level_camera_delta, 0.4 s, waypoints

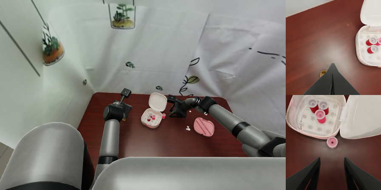R 171 640 460, -57 81 13, 23 1 97, 40. L -90 592 454, 31 76 57, 88 -1 -47, 0. Base. Camera 697, 0 72 69, 100 0 0

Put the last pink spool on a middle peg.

R468529504499499500494 L500500500 B500500500
